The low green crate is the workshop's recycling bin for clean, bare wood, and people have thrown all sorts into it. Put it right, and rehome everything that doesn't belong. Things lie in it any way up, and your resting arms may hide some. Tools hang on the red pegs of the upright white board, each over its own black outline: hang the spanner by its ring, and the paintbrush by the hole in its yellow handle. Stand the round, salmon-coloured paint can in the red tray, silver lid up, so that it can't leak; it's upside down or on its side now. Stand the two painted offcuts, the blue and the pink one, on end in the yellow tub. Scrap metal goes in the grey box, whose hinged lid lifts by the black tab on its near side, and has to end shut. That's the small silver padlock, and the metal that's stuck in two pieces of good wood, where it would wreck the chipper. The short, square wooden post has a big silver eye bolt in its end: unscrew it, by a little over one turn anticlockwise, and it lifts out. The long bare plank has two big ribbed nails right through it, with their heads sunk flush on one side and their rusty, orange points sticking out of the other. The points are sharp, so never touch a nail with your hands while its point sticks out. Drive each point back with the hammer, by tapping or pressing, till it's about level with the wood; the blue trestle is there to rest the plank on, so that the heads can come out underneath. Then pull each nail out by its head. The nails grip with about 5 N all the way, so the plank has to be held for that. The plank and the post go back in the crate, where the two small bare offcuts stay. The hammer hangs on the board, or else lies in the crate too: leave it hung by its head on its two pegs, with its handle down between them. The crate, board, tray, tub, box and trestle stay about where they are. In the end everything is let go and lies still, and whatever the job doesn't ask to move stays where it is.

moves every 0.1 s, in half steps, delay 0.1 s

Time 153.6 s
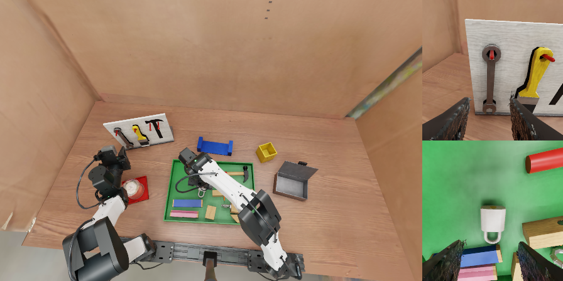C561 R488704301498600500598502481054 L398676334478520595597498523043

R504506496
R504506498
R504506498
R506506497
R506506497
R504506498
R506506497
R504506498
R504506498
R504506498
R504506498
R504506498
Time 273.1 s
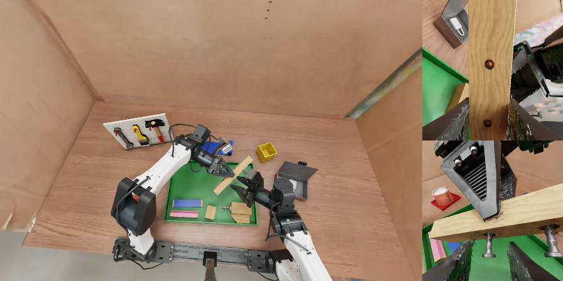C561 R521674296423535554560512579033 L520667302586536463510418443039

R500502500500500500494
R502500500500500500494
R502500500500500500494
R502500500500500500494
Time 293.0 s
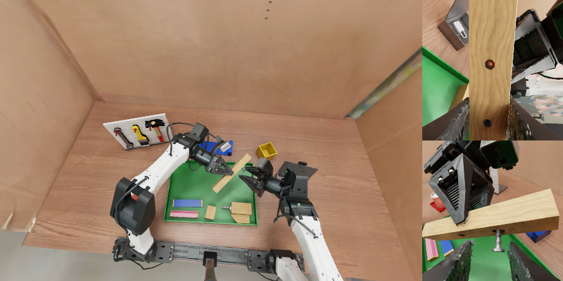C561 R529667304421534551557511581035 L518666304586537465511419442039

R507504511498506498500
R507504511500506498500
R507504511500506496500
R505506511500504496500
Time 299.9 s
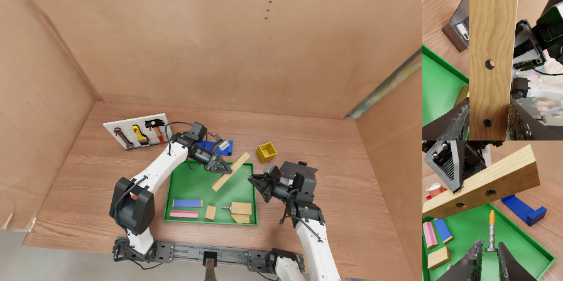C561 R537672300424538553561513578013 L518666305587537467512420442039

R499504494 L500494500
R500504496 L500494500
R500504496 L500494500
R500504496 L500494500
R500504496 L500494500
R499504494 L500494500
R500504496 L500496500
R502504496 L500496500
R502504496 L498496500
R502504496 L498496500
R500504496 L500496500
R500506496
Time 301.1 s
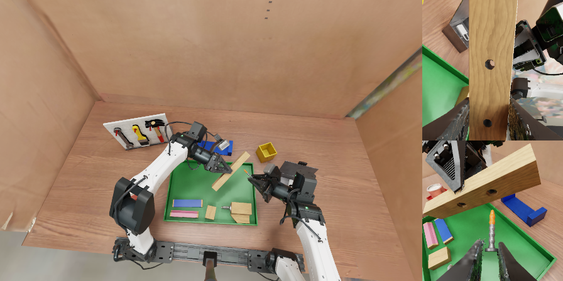C561 R537672300424537553561513578013 L517666306587537467512420441039

R500506496
R519516508499504490500
R537526522496508480500
R558534536496510466500
R574534550499510454500
R561524542504506459500
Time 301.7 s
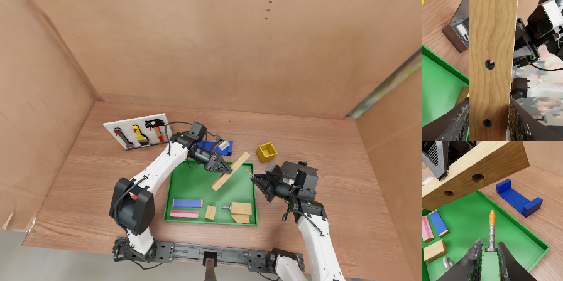C561 R541676301428546553564513576013 L517666306587537467512420441039

R566528537503502457500
R574534532499500454500
R566528531500500460500
R569532526497496456500
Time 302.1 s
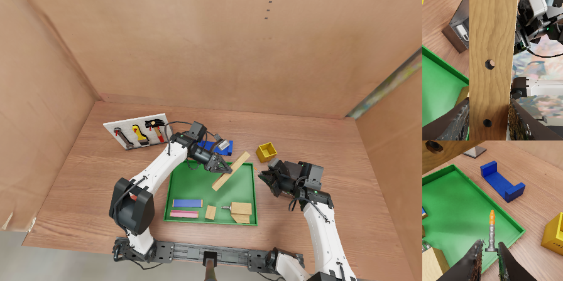C561 R551680306438559552566503575013 L517666306587537467512420441039

R579536519491492453500
R566530519494494460500
R572534512493488458500
R579536505487484455500
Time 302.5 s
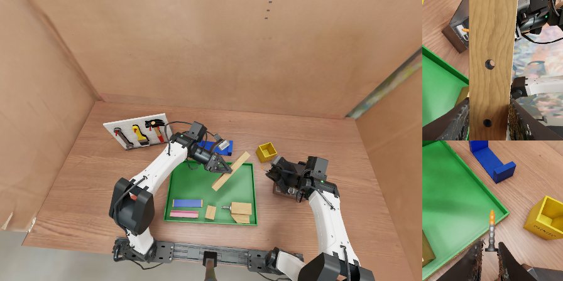C561 R560684308448571547563495577013 L517666306587537467512420441039

R565530507490486463500
R571532502490482463500
R576534494484478462500
R589540488477472460500
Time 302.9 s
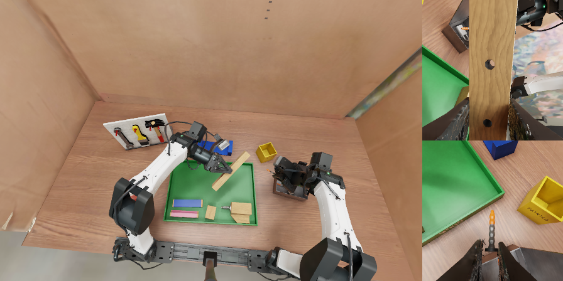C561 R569688308456582537556492582013 L517666306587537467512420441039

R591542482475466458500
R590540476476462462500
R589536472476460464500
R580542473477462470500
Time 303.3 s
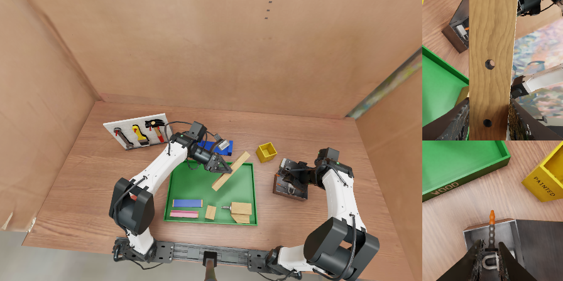C561 R581693305465592520543496590013 L517666306587537467512420441039

R568546476479466474500
R546562483486474481500
R531570489491482487500
R519558490493490493500
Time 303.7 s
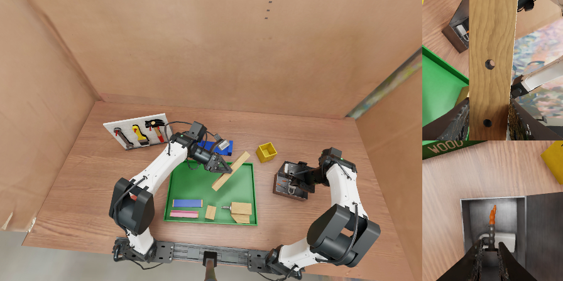C561 R590699303472596509529499596013 L517666306587537467512420441038

R508562481490494497500
R506558483490496497500
R502558482490498499500
R502550482490498499500
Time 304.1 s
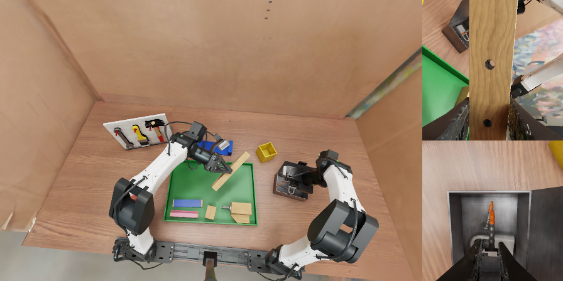C561 R591706303474596509526498597013 L517666306587537467512420441038

R502544480490500499500
R502540482490500499500
R500540480488500499500
R500538480488500499500
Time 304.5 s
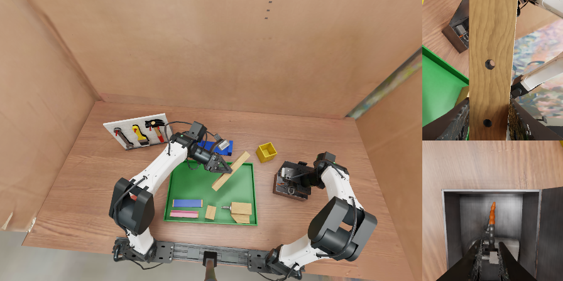C561 R591710303473596508525499597013 L517666306587537467512420441038

R502526486490500499500
R505514489494500497500
R505512491494500497500
R505512491494500497500
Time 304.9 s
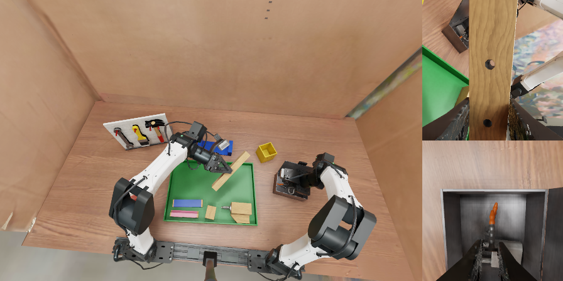C561 R591711302473596508525499597013 L517666306587537467512420441038

R505512491494500497500
R505512491494500497500
R505512491494500497500
R505512491494500497500
R503510494
R501508494
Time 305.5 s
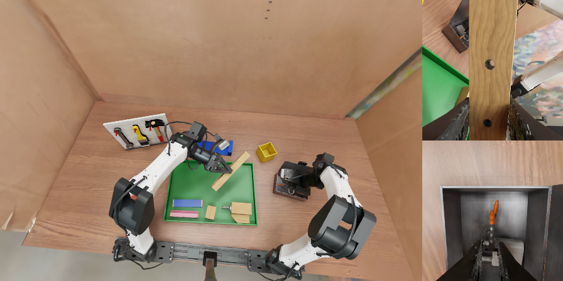C561 R591711302474596506525500597013 L517666306587537467512420441038

R500506496
R500506496
R498506496
R498506496
R498506496
R498504496
R498504496
R498504498
R498504498
R498504498
R498504498
R498502498
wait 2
R500502498500500500516
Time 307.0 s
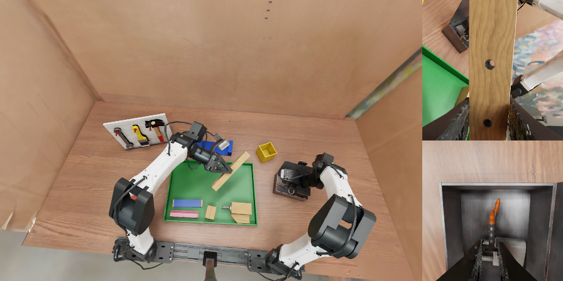C561 R592712301475597505525501597013 L517666306587537467512420441038

R500502498500500500516
R498502498500500500509
hold
hold
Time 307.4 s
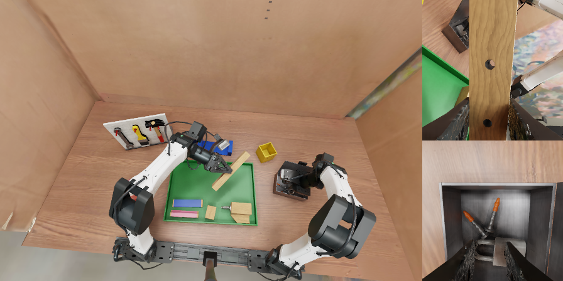C561 R592712301475597505525501597028 L517666306587537467512420441038

hold
R500476500 L508524497501500512490
R504450502504500500500 L517550494504502522490
R509428507506500497500 L522568496512502533490
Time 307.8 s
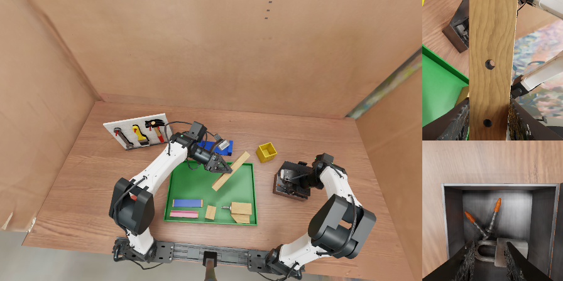C561 R591712300474596504525503597028 L518666306587538468513421441038

R516412516511500495500 L524580495517502542490
R518402518513500492500 L518590502521500548490
R518402514515500492500 L515596508526500551490
R518416516515498492500 L509600511526498553490
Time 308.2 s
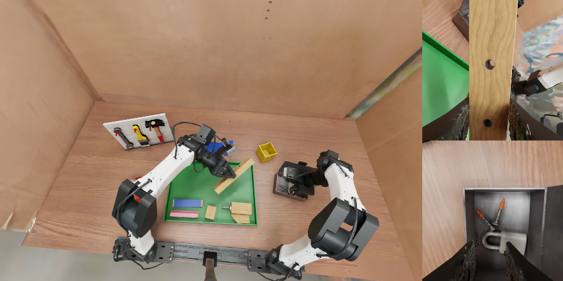C561 R591703299473596501526506596028 L522673303578555470523430433038

R518428516515498492500 L504600514528498553490
R516446514513498492500 L500596518530496553490
R511458511511498493500 L496592521532496553490
R509464509511500493500 L494586523532496553490
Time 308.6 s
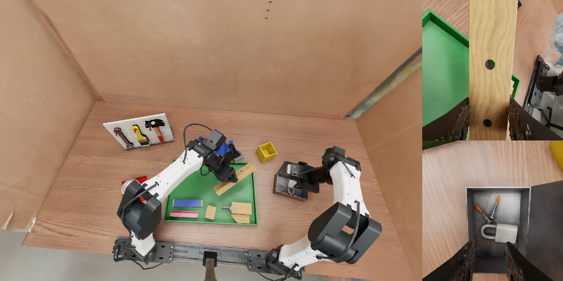C561 R592697300474596503525504597028 L524683302564574478536447423038

R509464509511500495500 L491582525534496553490
R509464509511500495500 L487576530536494550490
R509464509511500495500 L485572530538494550490
R509464509511500495500 L484564534540494550490
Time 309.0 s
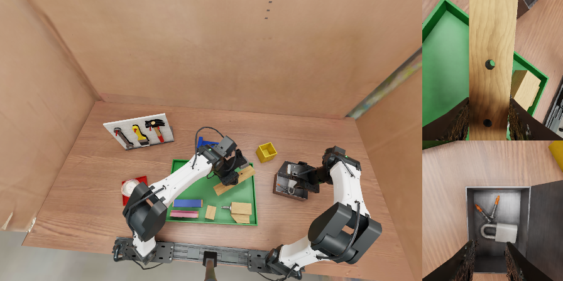C561 R592697300474596503525504597028 L525690302547588491544468416038

R509464509511500495500 L484560534542494550490
R507470507509498495500 L484552536544494547490
R502482504506498497500 L482544538545494545490
R498496502 L480550536541494544490
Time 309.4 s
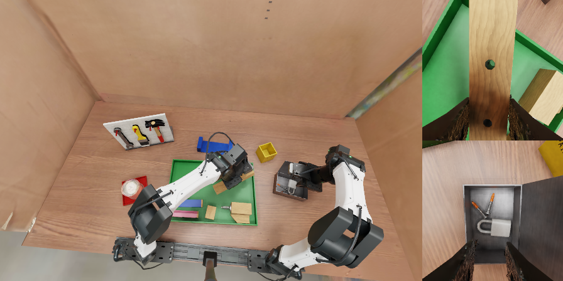C561 R594693301476597507525499597028 L525695304531595508547493412038

L476556535537492540490
L477568529526492533490
L476578521519492526490
L471592509511494523490
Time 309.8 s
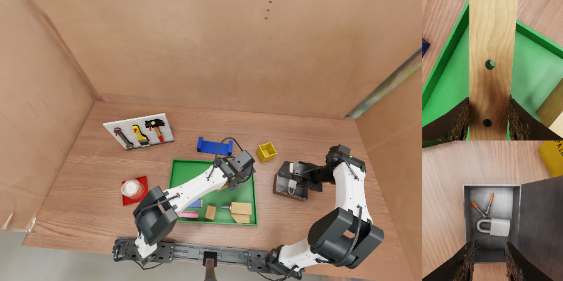C561 R594692301476597508525498597028 L526698307522595523547511413038

L468604500505496524490
L469602495501496524490
L469594495500496522490
L472580497502496520490
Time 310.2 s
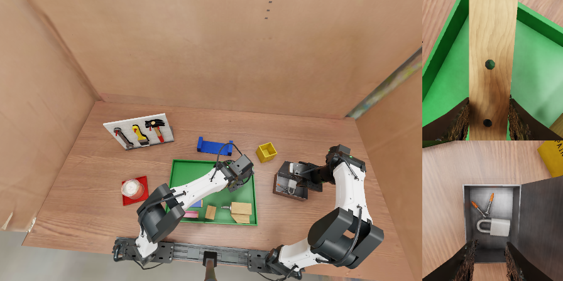C561 R594692301476597508525498597028 L526707308520595526548513413038

L469570495502496520490
L467566494500496520490
L467564494500496520490
R498504498 L469552495502496518490
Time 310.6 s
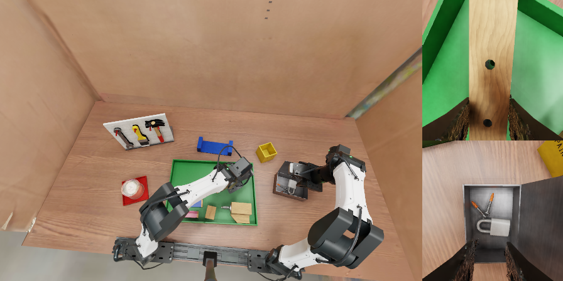C561 R594692301476597508525498597028 L526712308519595525548513413038

R498510498498500502500 L472540499502498516490
R498514496496500502500 L474532501504498516490
R495520494494500505500 L476524503504498514490
R495520494494500505500 L476524503504496514490
R495520494494500505500 L476524503504496514490
R495520494494500505500 L476524503504496514490
R495520494494500505500 L476524503504498514490
R493520493494500505500 L476524503504498514490
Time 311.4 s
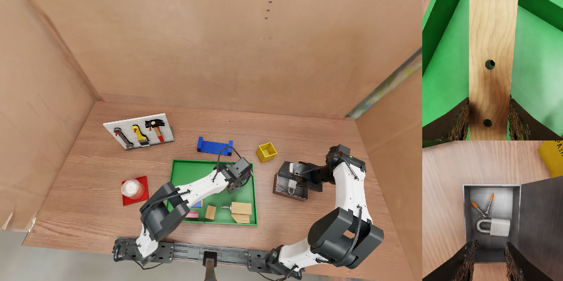C561 R594693301476597508525499597028 L525713308519595525548514413038

R495518492494500505500 L478524502504498514490
R496512496 L478524502503498512490
R498508498 L478524502503498512490
R498508498 L478524500501498512490
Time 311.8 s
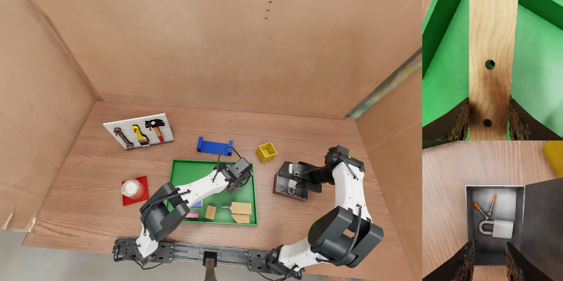C561 R593694301475597506525500597028 L525713308519595526548514413038

R498508498 L478524500501498512490
R498508498 L478524500503498512490
R498508498 L478524500503498512490
R498508498 L478524500501498512490
R500506500 L480524502503498512490
R500502500 L480524502503498512490
L480524502503498512490
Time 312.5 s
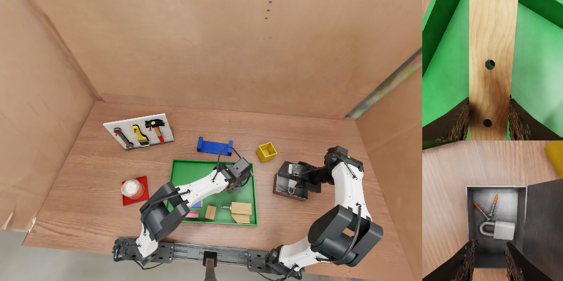C561 R593695301474597505525502597028 L525713308518595526548514413038

L480522502503498512490
L480522502503498512490
L482522500501498510490
L484522498501498510490
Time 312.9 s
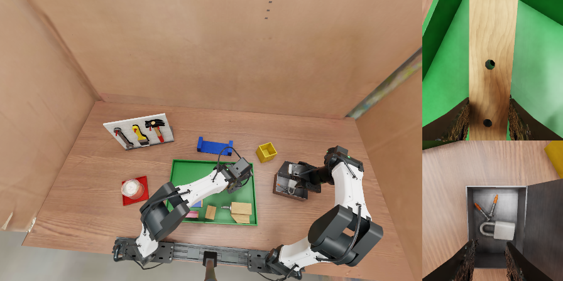C561 R593695301474596505525502597028 L525713308517595527548515414038

L484522498501498510490
L484522498501498510490
L484522498499498510490
L484522498499498508490
L486522498499500508490
L486522498499500508490
L477536494500498514490
L473546493498498516490
L469554493498498518490
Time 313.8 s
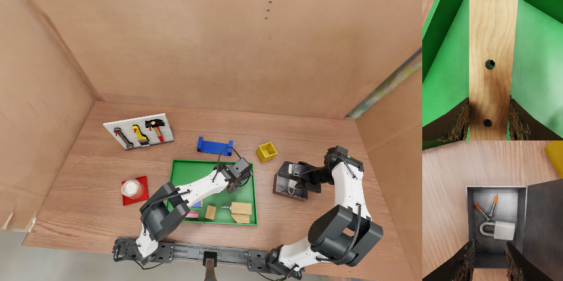C561 R593695301474596505525502597028 L524713308516595527548516414038

L473550493498498518490
L477538496500498514490
L482528498499498512490
L492510499501500506490
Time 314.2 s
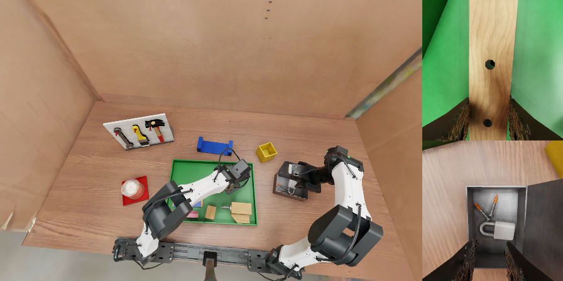C561 R593695301474596505525502597028 L523716308513596526548517414038

L500494502502500500490
L500494502
L500496500
L498496502
L498496502
L498496502
L498496502
L498496502
L498496502
L500496500
L498496500
L498496500
L498496500
L498496500
L500496500
L500496500
L498496502
L500496502
L500496500
L500496500
L498496502
L500496500
L498496500
L498496500
L498496502
L498496500
R506500497502510496500 L500496500502500500518
R511500495503520494500 L500496500502500500518
R517490488505534491500 L498468498502500500516
R523472487509544489500 L495442494
R527460487511550487500 L499422490502502500500
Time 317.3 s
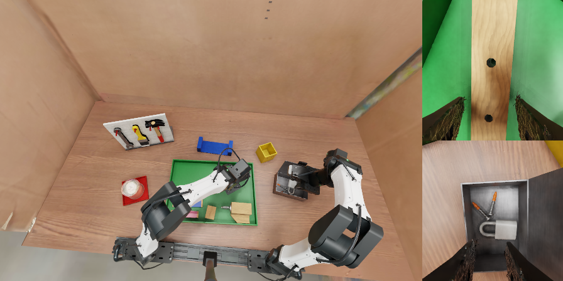C561 R594697300476597508533500594028 L522714307512596526548517414055

R528458485511554487500 L513410491504504496500
R528464481511556489500 L525430475498512500505
R528464481511556489500 L532456462491518507505
R528464479511556491500 L542474445487530511511
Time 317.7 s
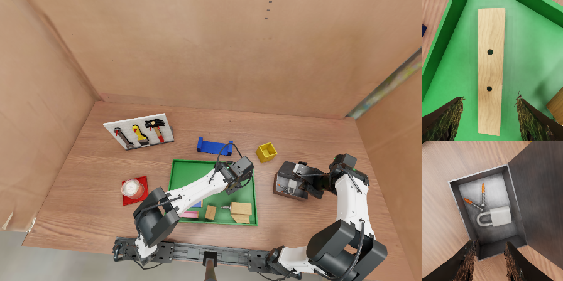C561 R598694298484597520555492583028 L522701304512596524545517412058

R526466479511554491500 L549486434483538514509
R520472484507542493500 L541508449485530512500
R520474484509542495500 L538518443483532512509
R522474483511544493500 L533514434482536516509
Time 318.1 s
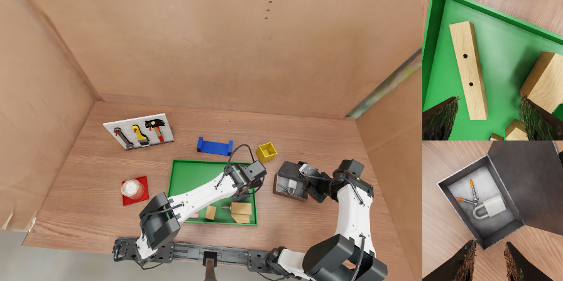C561 R600691296491596528572486568028 L527694295510598519530515406070

R518474484509538493500 L532514444483532514500
R518470484511540495500 L535510438483534512500
R522470481513544494500 L530510430480536516500
R520474482509538495500 L526514443483530512500
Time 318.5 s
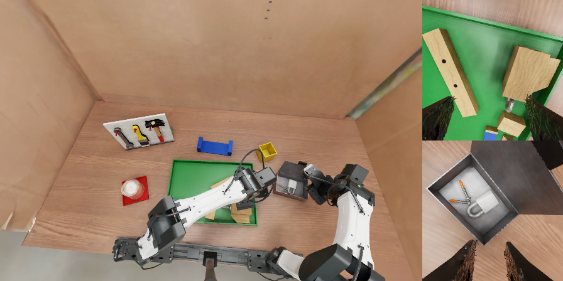C561 R602689294498594534582482554028 L531692285505599511514510401076

R520472482511540495500 L526528445485528510500
R522472481516544496500 L518536448483528512500
R523470475518552496500 L513554458485522514500
R523466473520554498500 L513566470489516509500
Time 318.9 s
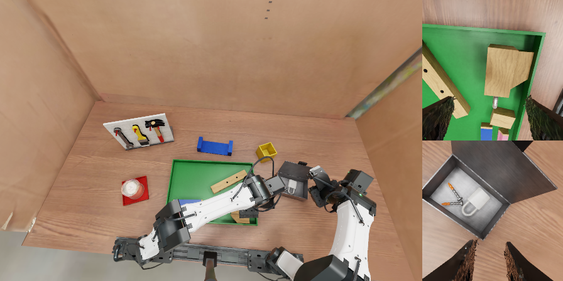C561 R605687292505591541591478536028 L533692277502600506499506400076

R523468473522554498500 L506558481491510509500
R525470473522554500500 L498550486491506509500
R523470471522554502500 L496544484491504511500
R523470471524554501500 L496544484491504511500
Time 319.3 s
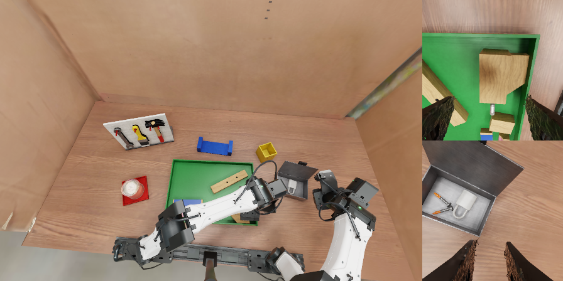C561 R607684288516586548596476511028 L535694276502600505495505400076

R521470472526554501500 L496542484491504509500
R521472472527554503500 L496542486491504509500
R521472470527554503500 L494542487491504511500
R521472470529552505500 L496540486491504509500
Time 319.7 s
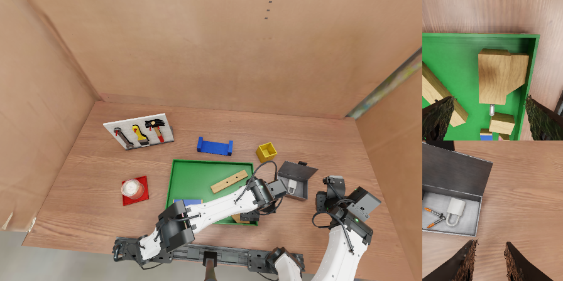C561 R610681285527580554596477485028 L535695276502600505495505400076

R519472470531552505500 L496540486491504509500
R519472470533552504500 L496540486491504509500
R519474468533550504500 L496540486491502509500
R519474468533550506500 L496540486491502509500
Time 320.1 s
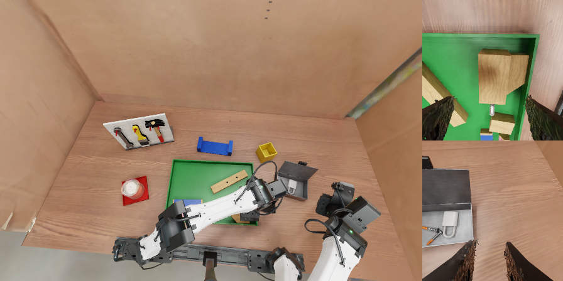C561 R612678282538571559591484461028 L535695275502600505495505400076

R519476468533546506500 L497536488493502509500
R517476470531542505500 L499528490493502507500
R513480476525534503500 L499526490495502507500
R510484479521530504500 L499526490495502507500
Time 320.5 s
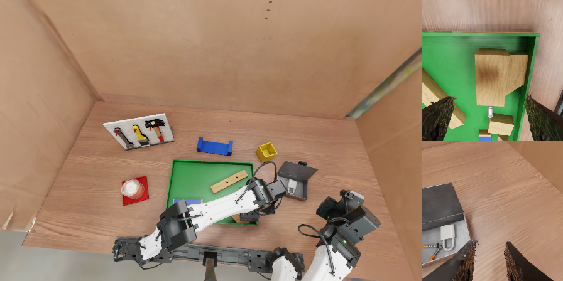C561 R613676278548563561582494443028 L535696275501600504495504400076

R508488479519528504500 L499524492495502507500
R508480481514522500500 L499520494494502505500
R509470487510516497500 L498514498496500502500
R511472489506512495500 L498514498
